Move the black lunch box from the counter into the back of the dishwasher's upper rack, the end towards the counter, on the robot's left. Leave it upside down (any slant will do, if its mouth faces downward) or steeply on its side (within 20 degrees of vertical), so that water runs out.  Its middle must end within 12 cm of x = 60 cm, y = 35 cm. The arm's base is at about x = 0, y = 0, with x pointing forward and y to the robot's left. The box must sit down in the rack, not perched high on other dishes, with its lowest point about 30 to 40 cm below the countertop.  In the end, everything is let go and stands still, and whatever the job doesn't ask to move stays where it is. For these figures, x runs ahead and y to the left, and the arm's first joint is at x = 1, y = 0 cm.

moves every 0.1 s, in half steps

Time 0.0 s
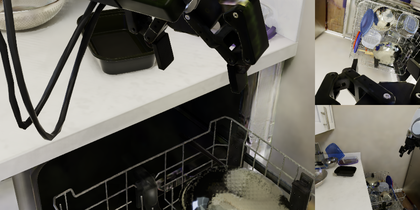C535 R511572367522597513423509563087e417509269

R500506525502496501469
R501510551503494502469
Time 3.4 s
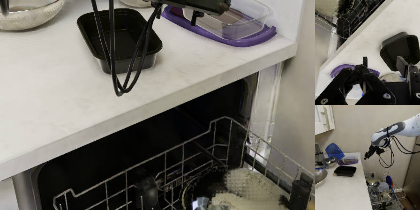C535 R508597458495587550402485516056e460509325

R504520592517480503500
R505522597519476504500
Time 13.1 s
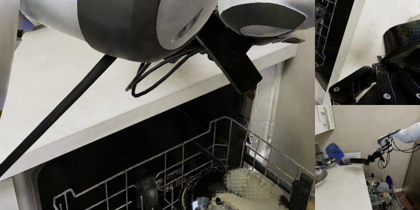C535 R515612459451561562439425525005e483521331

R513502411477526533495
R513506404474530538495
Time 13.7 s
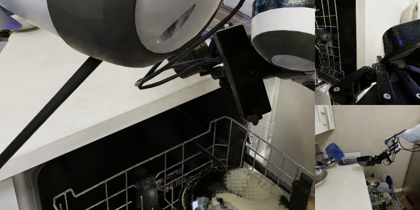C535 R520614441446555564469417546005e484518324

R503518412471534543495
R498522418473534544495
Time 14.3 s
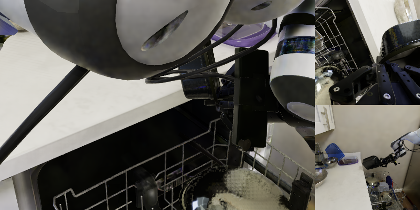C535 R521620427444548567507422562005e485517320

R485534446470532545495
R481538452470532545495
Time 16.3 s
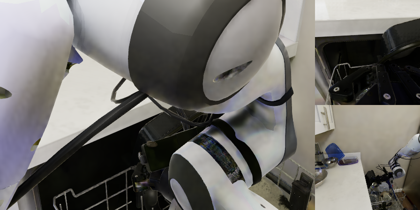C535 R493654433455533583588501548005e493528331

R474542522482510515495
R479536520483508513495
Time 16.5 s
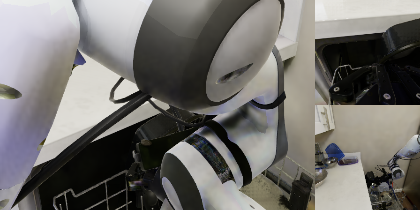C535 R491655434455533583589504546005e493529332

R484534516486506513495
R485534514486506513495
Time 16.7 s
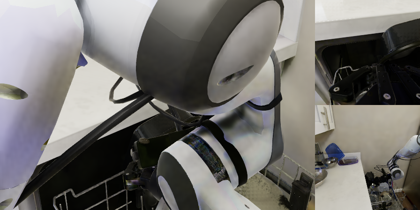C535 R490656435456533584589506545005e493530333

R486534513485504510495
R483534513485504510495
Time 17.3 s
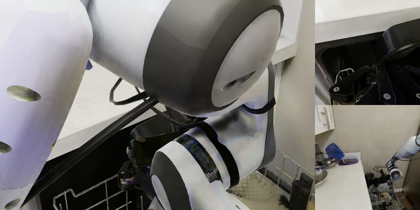C535 R488658437456532584590510543005e493532334

R495522502488502505495
R495522502488502505495
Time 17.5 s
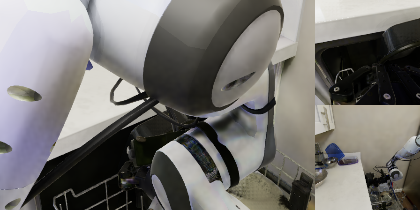C535 R488658437456533584590511542005e493532334

R495522502488502505495
R495518502491500504495
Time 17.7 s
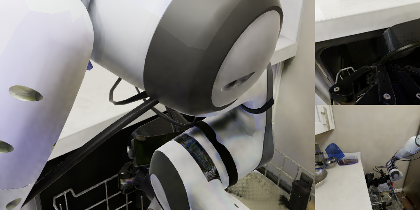C535 R488660437457534583590513542005e493532335

R495512502495500502495
R497508501
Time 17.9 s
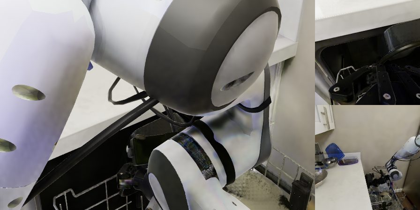C535 R487661438456536583590514541005e493532335

hold
hold
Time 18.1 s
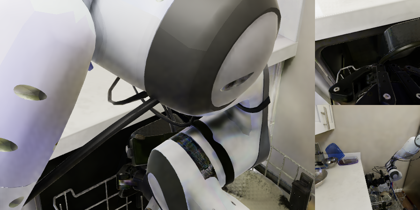C535 R487661438456536583590514541005e493533336

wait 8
R494508499506500506495
R485518498511500509495
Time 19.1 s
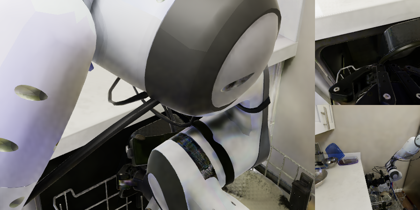C535 R487662438456536583590515541005e494533336

R482526504516500512495
R481532510520500514495
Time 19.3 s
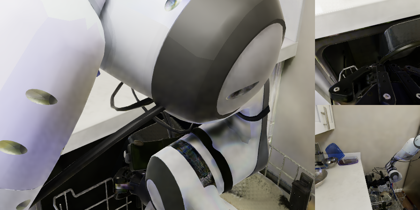C535 R485663438455533583589517542005e495535336

R490538513523502513495
R498542512522502510495
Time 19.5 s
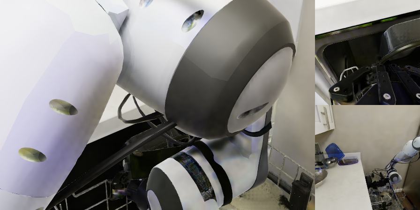C535 R483666438454529584589518543005e498540337

R501546510517502507495
R504550509514502503495
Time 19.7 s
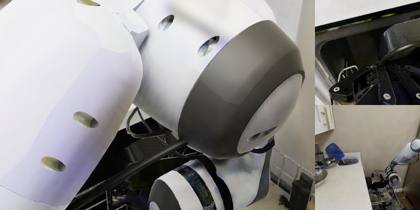C535 R483670438454526585589519543005e500544338

R501548510507500499495
R498548512502500497495
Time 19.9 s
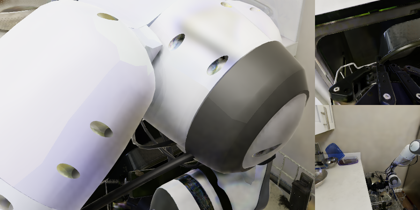C535 R483674439454525585589519542005e502548339

R496548516498500492495
R493550517492498489495
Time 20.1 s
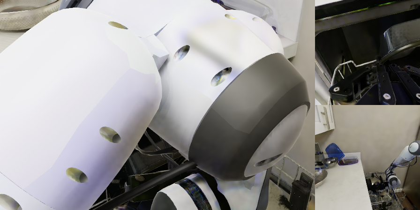C535 R483677439454526585589518542005e503550340

R491540516492498489495
R492538514494498490495
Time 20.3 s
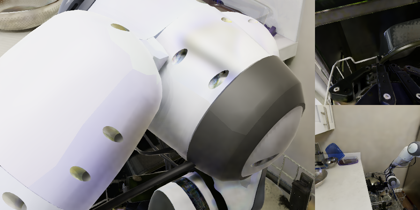C535 R483679440454529584589518542005e502551341

R493536512494500490495
R494536510495500493495
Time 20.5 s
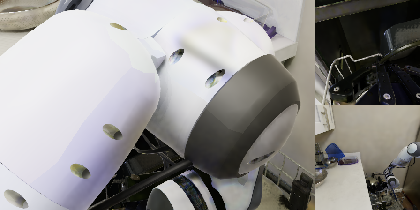C535 R482681441455531584589517542005e502552343

R495534509495500493495
R496532507497500494495
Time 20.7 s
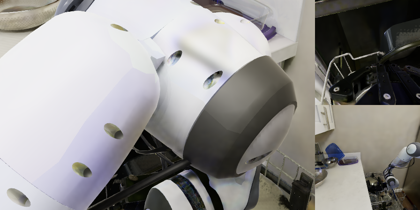C535 R482683441455532583589517542005e501553343

R498532508497500494495
R496532507498500495495
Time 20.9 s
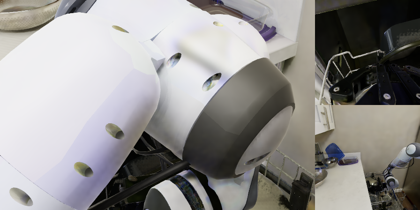C535 R482684442455533583589517542005e501554344

R496532507498500495495
R497526505499500493495
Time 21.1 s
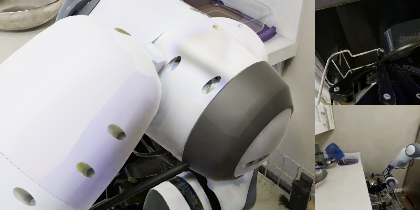C535 R482686442455534583589517542005e501555345

R497520505499500493495
R500514504
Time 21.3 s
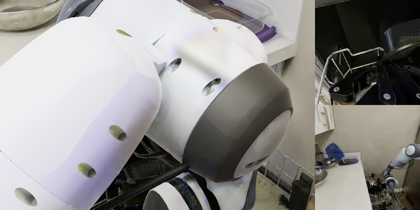C535 R481686442455534582589517542005e501555345

R500514504
R500512504
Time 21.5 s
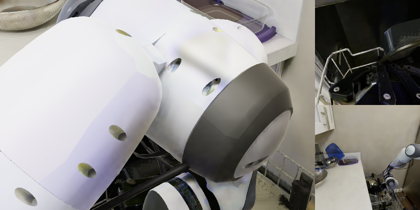C535 R481687442455534582589516542005e501555345

R500512504
R502512505
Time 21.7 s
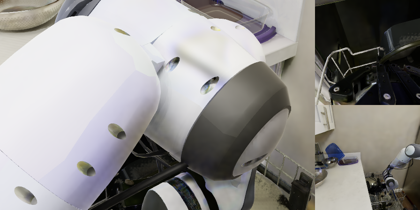C535 R481687442455534582589515542005e501555345

R504510505
R505508503
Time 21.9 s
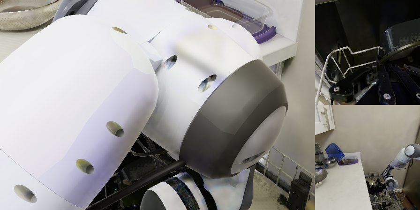C535 R481687442455535582589515542005e500555346

R507506504
R507506504
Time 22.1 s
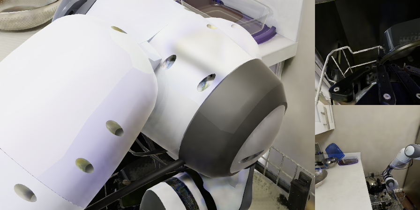C535 R481688442455535582589515542005e500555346

R507506504
R507504504
R507504504
R507504504
R507504504
R507504504
R507504504
R507504504
R506502506
R506502506
R506502506500502500531
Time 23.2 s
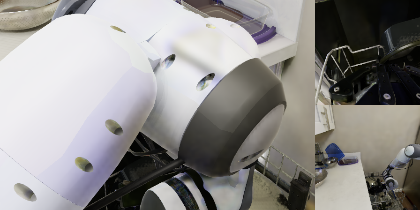C535 R481688442455535582589515542005e500555346

R506502506500502500531
R504502505500502500530
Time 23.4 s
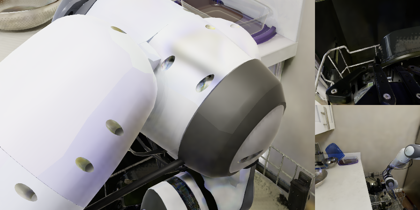C535 R482688443457536583590514541019e500556346

R497500498501500503521
R491500492501498503512
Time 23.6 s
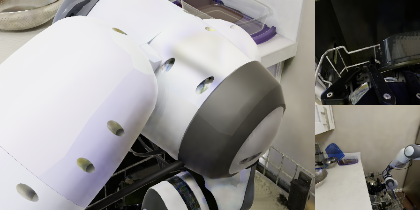C535 R482689443457536583590514541034e500556346

R491498492
R492496493
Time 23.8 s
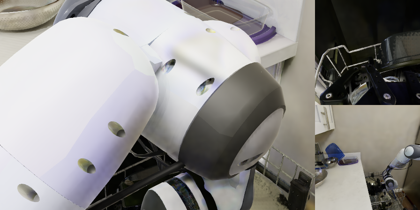C535 R482689443457536583590515541036e500556347

R494494494
R496492495
R496492495
R496492495
R496492495
R496492495
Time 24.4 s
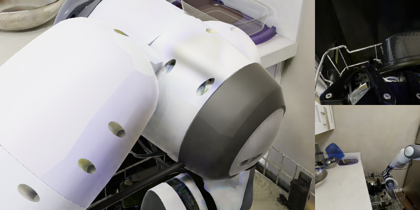C535 R482689443456535583590515541036e500556347

R505492480
R515492465
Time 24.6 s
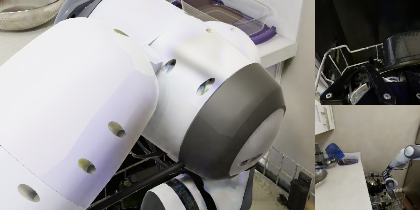C535 R481689442456535582590515542036e500556346

R531486444500500500510
R542476430500502500510
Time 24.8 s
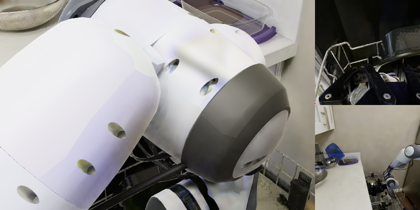C535 R483689438455535582589515542042e501556345

R548458419500502500540
R548444415500502500540
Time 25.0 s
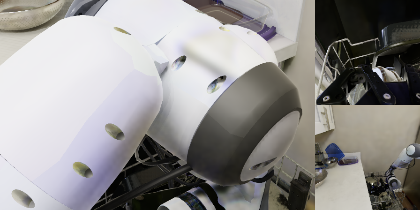C535 R487688433456535583590515542051e503553342

R544424417500502500540
R540408421500500500532
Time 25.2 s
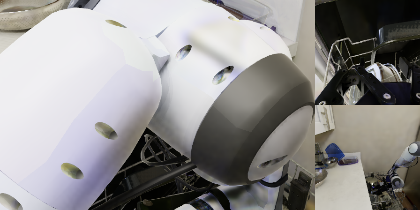C535 R490684427456534583590514542068e504549338

R532390431500500500524
R528376438497500501515
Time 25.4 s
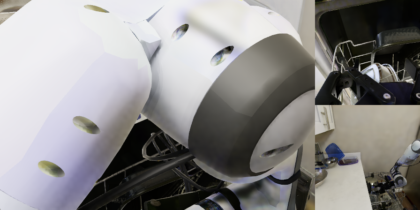C535 R493677423456534583590514542085e503543334

R517402457497500501507
R507434472
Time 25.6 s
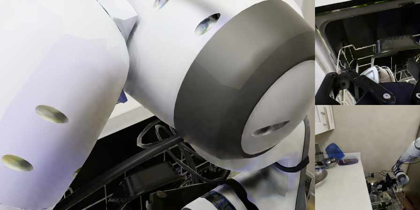C535 R495670420456534583590514542088e500537331

R500464484
R496486491
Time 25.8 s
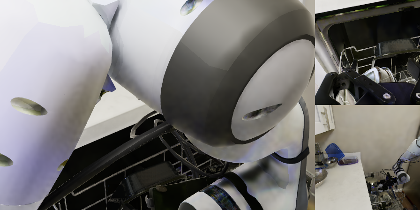C535 R494667419456534583590513542088e499534330

R498494495
R502496497
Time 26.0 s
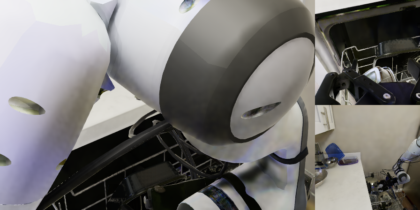C535 R494668418456535583590514542088e499534330

R504494500
R506494501
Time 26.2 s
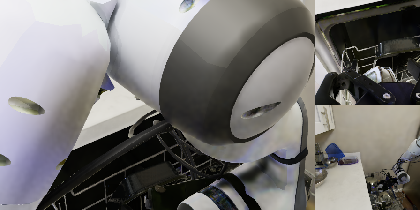C535 R494667418456535583590515542088e499534330

R506494501
R504496500
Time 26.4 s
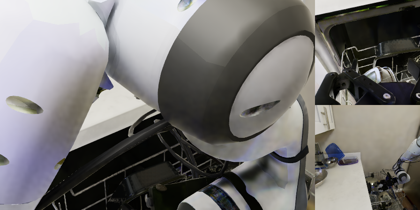C535 R494667418456535583590515542088e498533330

hold
hold
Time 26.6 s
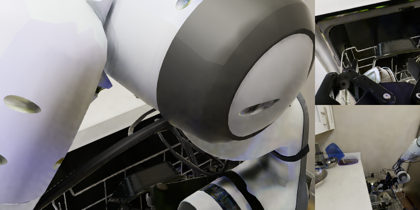C535 R494667418456535583590515542088e498533330

hold
hold
